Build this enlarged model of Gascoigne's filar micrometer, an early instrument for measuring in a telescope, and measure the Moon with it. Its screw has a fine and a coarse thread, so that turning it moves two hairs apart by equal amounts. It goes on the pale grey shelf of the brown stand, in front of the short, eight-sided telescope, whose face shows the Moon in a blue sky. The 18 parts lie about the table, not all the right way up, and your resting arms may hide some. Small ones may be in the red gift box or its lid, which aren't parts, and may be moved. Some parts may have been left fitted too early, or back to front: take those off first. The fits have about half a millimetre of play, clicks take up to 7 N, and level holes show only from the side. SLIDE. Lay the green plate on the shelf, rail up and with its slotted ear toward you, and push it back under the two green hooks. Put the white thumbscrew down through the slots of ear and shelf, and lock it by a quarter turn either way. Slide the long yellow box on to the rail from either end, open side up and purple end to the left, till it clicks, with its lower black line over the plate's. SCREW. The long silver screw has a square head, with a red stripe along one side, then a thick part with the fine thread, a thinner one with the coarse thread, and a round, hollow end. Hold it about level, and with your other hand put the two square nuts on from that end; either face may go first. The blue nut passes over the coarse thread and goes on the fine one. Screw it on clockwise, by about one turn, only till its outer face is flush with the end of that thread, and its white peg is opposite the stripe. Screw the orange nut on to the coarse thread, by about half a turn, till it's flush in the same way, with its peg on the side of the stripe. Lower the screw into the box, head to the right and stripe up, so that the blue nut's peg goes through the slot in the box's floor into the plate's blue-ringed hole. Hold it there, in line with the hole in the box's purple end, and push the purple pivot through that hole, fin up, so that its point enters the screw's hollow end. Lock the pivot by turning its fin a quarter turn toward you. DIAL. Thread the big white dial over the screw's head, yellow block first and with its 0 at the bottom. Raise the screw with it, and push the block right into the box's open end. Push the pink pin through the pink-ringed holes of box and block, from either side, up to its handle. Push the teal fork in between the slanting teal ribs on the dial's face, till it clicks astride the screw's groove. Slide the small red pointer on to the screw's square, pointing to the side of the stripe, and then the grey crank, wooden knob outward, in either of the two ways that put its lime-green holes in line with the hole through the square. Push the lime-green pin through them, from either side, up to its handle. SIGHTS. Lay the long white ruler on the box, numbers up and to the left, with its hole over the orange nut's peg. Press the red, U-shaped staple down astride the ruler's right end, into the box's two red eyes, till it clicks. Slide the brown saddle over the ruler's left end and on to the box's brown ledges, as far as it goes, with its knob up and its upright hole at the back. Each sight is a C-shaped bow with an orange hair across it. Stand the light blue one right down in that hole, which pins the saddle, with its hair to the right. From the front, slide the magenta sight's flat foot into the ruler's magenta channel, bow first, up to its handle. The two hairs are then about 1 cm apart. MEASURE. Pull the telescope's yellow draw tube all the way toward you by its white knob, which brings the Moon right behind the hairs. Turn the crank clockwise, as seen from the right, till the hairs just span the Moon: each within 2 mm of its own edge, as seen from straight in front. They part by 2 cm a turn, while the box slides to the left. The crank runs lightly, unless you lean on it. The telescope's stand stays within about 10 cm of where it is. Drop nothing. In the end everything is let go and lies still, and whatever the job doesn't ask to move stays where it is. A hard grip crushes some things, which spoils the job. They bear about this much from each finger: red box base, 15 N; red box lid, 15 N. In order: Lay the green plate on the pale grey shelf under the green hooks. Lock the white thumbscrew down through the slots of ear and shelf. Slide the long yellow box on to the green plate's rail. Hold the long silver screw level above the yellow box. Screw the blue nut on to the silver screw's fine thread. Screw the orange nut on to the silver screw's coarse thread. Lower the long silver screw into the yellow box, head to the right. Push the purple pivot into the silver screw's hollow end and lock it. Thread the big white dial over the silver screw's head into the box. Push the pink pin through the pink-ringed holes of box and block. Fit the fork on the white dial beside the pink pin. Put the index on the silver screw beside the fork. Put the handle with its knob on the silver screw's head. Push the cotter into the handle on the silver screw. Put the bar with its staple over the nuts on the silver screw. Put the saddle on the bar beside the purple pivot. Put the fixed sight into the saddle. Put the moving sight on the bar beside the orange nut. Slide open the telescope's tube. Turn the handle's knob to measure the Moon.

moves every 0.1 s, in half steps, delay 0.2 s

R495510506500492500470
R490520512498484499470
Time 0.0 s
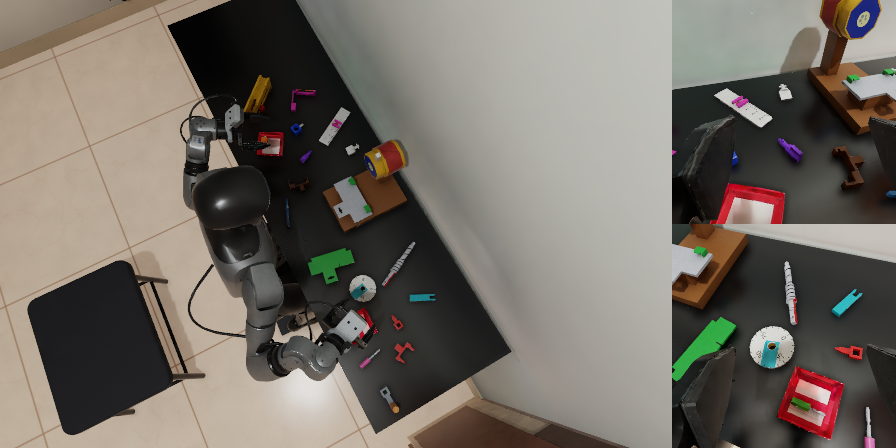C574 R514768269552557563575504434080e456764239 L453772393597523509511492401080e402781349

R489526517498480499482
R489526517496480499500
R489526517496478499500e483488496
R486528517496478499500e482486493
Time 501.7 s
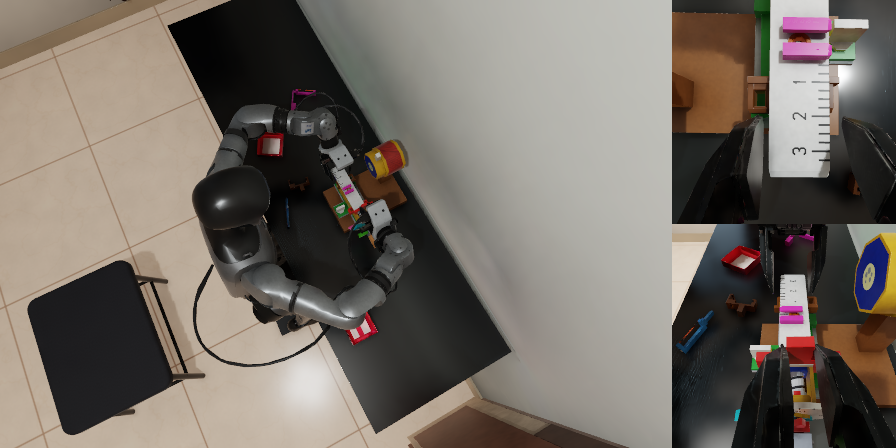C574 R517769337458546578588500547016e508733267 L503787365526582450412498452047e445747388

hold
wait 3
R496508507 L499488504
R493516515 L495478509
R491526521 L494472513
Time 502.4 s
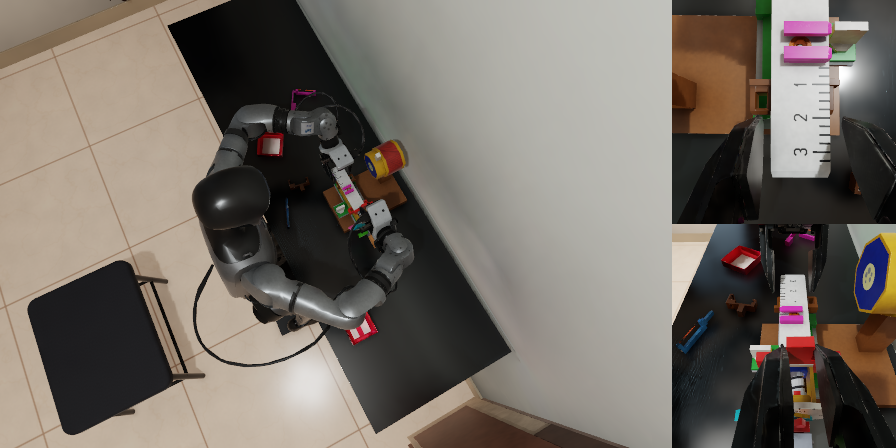C574 R517769338458546578588500547016e508733268 L503786365526583450412499452047e445747388

R488532521 L494472513
R489534520 L493472512
R490532518496500499490 L493470515
R491526514 L494478511496498499500
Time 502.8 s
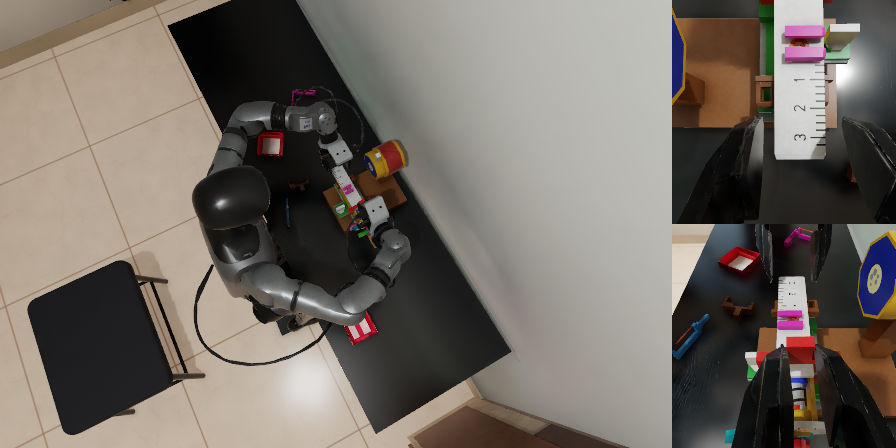C574 R516772342458546579588500547016e508735270 L502781367526583451412500453047e444745389

R495518506 L494478498491494492500
R498514499 L493476487484488487500
R498512499 L493474484484486487500
R498510499 L496478473480484484500
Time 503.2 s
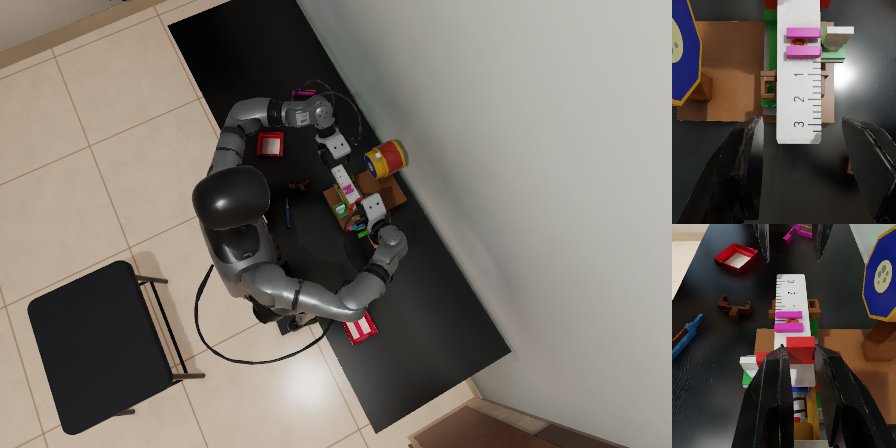C574 R515774344459546578588499547016e509736272 L501778368529581450413501451047e442743389

R498510499 L494482469477482481500
R497508497 L494486469478484482500
R497506497 L497482466478484479500
R497504500 L498486465478482479500
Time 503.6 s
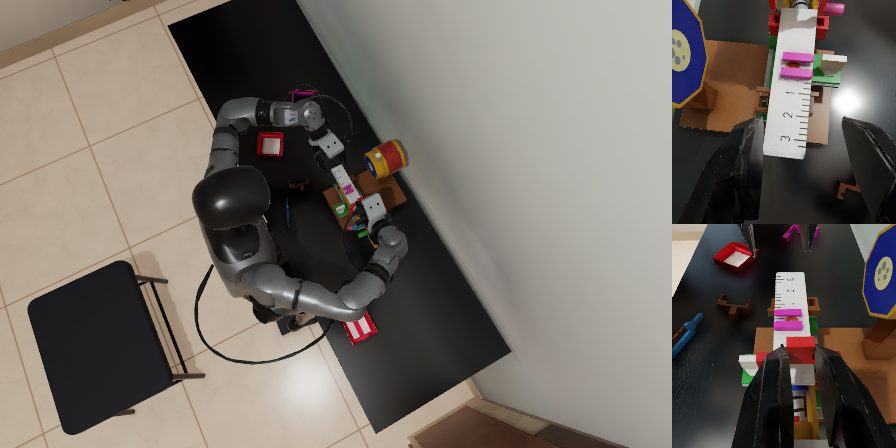C574 R515775344459547578588500547016e509736272 L500775365542573446418504442047e435744390

L497486469480484481500e460492498
L498488467479484478500e461490497
L498496467476482478500
L494504467477484484500
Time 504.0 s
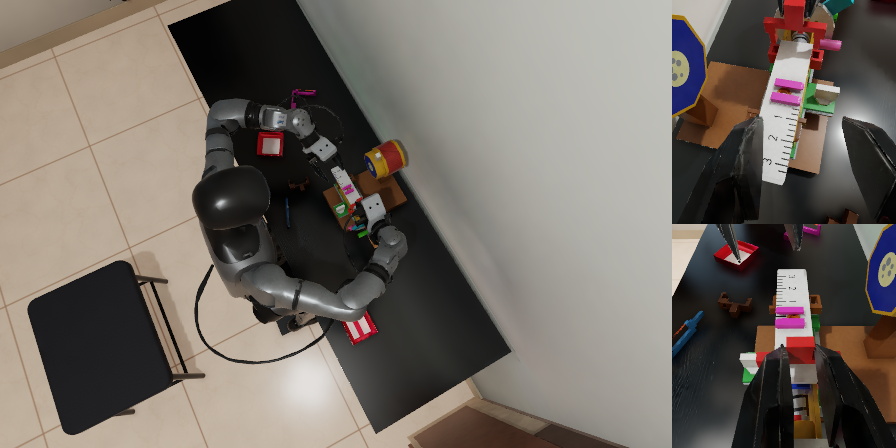C574 R515775343459547578588500547016e509737272 L500774360556561444426507433047e428744390

L500496469480484481500
L499502473481484482500
L497506475481484482500
L500502482486488486500
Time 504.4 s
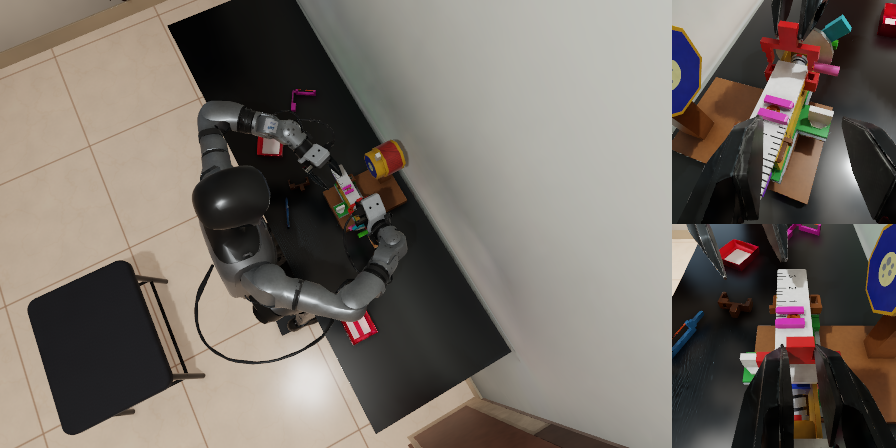C574 R515775343459547578588500547016e509737272 L499775355567549444434506425047e422744389

L498504483487490487500
L497510485489490488500
L494516485489490491500
L494514485491492492500
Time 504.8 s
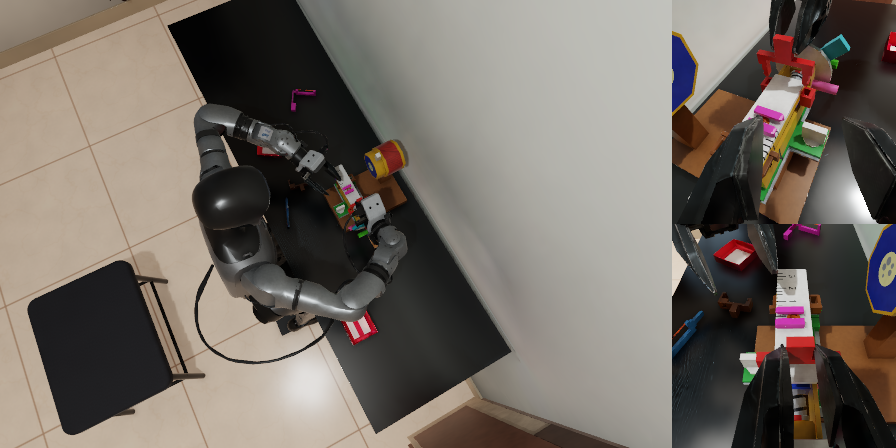C574 R515775343459547578588500547016e509737272 L499776352575537446440505420047e420747388

L494514485489492494500
L493514487491494495500
L492514488493494496500
L492514488494496498500
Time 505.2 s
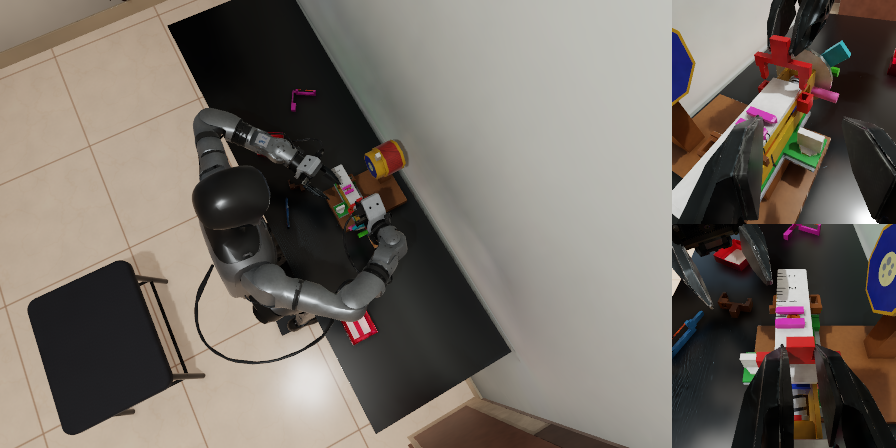C574 R515775343459547578588500547016e509737272 L499778350580530449445504417047e418750388

L492514488493496499500
L492514488491496498500
L492514488491496498500
L492514488493496496500
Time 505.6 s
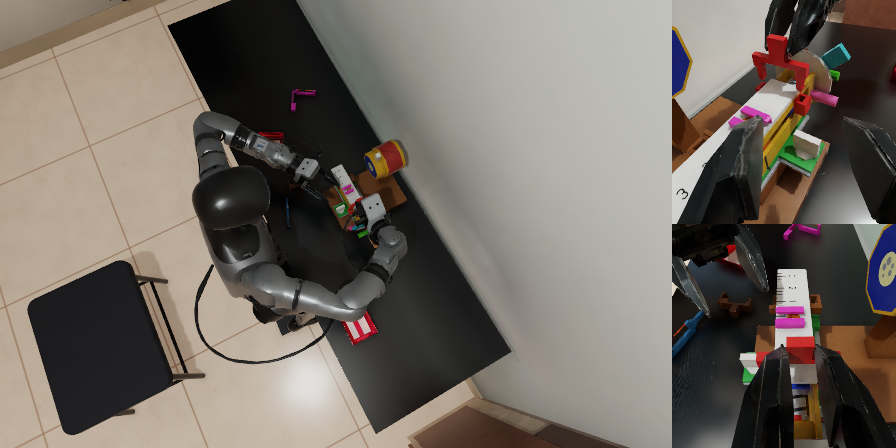C574 R515775343459547578588500547016e509737272 L498779349583526450448504415047e417753387

L492516491494494498500
L492516491493494499500
L493516489493496499500
L492516488493496499500
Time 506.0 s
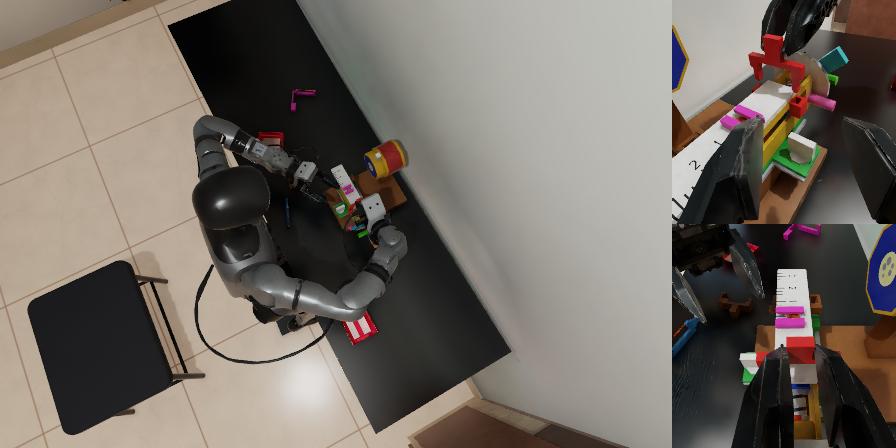C574 R515775343459547578588500547016e509737272 L498780347585521452450502413047e417756386

L490516490493496499500
L490516490494496501500
L492514491
L491512492
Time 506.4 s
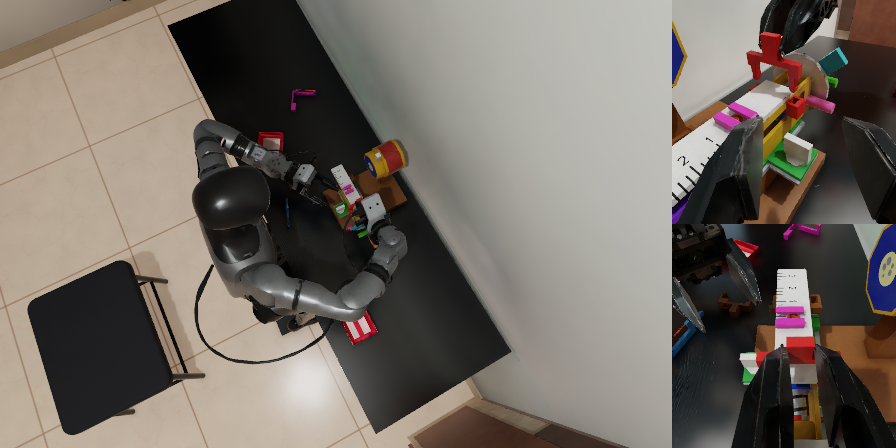C574 R515775343459547578588500547016e509737272 L498781346587517454453501412047e416758385

L489510494
L491510495
L492510494
L492510494
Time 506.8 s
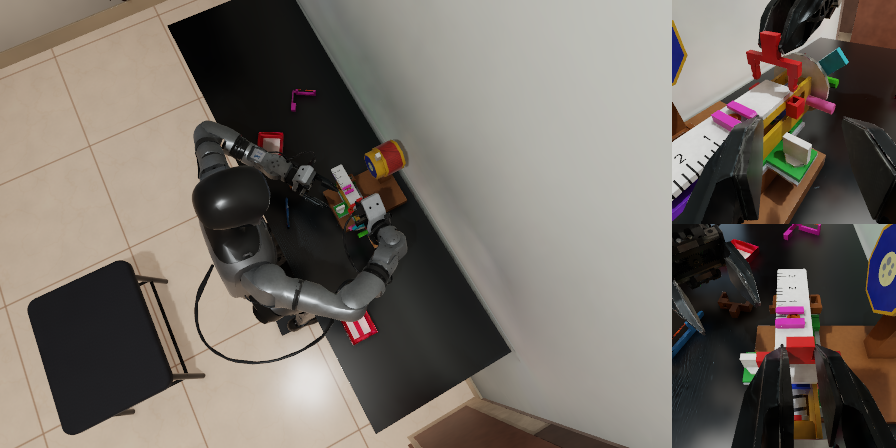C574 R515775343459547578588500547016e509737272 L498781346588516455454501411047e416759384

L492508494
L495504496
L498500496
hold
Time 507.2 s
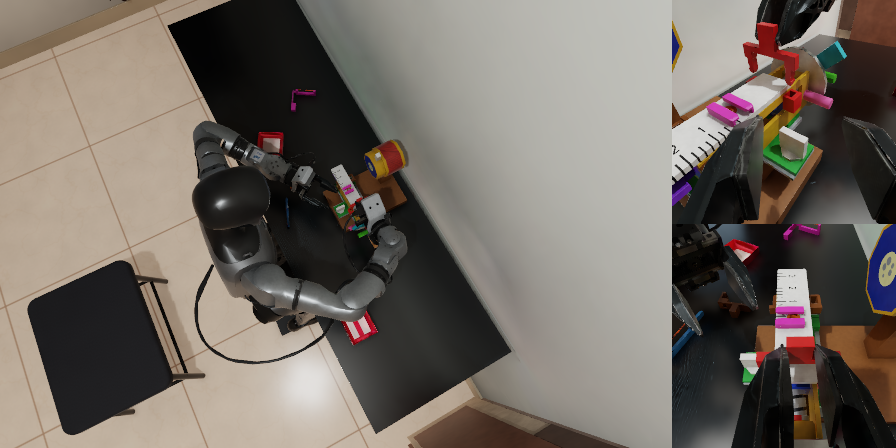C574 R515775343459547578588500547016e509737272 L497782346587517455454500411047e416759384

hold
hold
hold
R500502497502500501490
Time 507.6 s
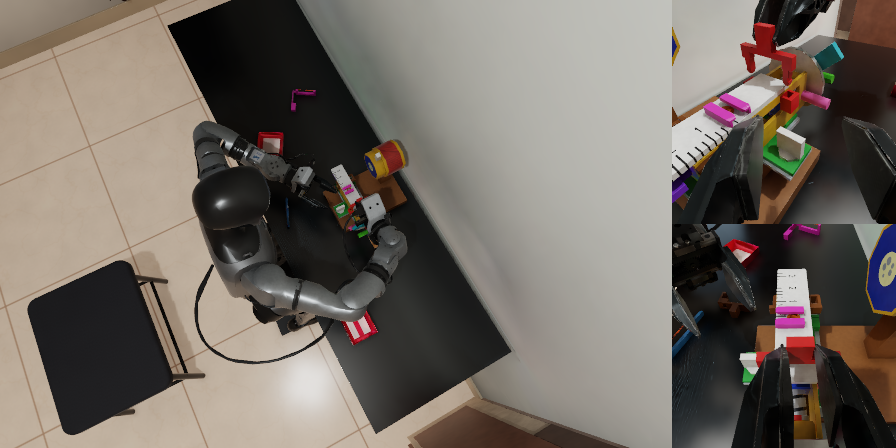C574 R515775343459547578588500547016e509737272 L497782345587517454454499411047e415759384

R500506497504498501490
R500504497
R503500500
hold
R502500501
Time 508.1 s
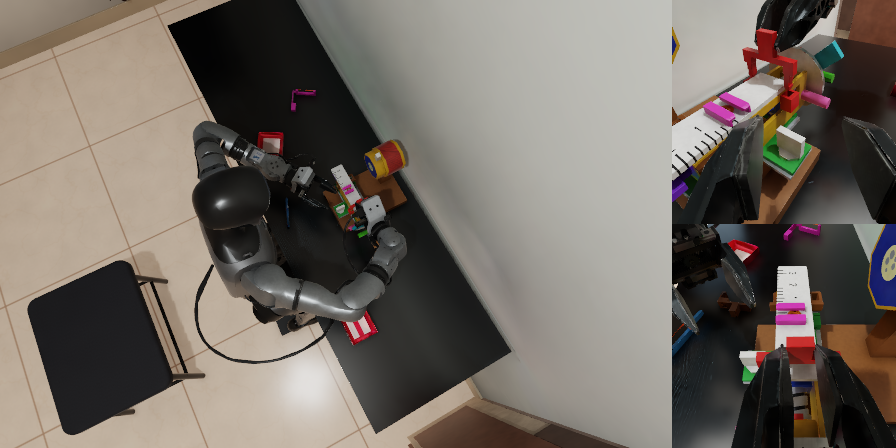C574 R515777343458546578588500547016e509738272 L497782345587517454454499411047e415759384

hold
R500500500
R503502500
R502504501
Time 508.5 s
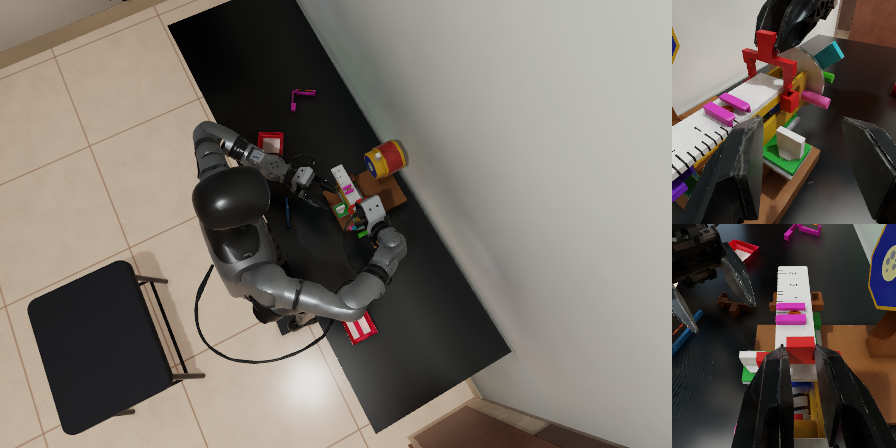C574 R515777343458546578588500547016e509738272 L497782345587517454454499411047e415759384

R502504501
hold
R501502498
hold
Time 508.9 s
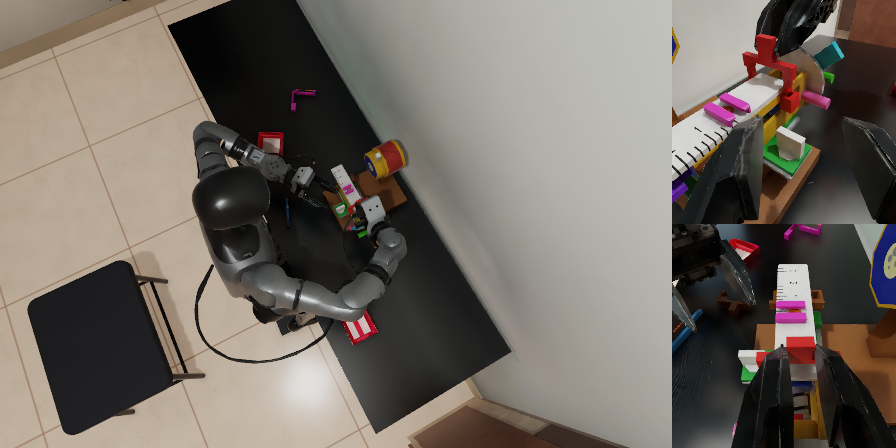C574 R515778343458546578588500547016e509739272 L497782345587517454454499411047e415759384

R503502500
hold
R502504501
R500506500
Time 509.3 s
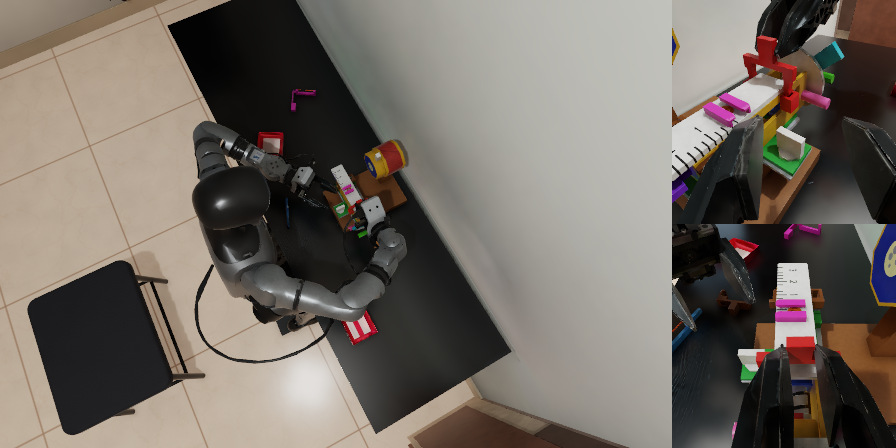C574 R515778343458546578588500547016e509739272 L497782345587517454454499411047e415759384

R500504500
hold
hold
hold
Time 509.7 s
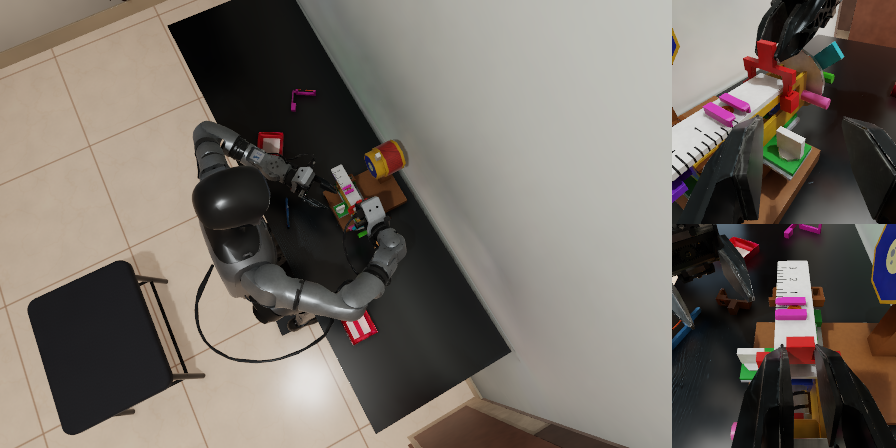C574 R515779343458546578588500547016e509739272 L497782345587517454454499411047e415759384

R501504498
R501508498
R501510498
R500510497498500499490
R500506500
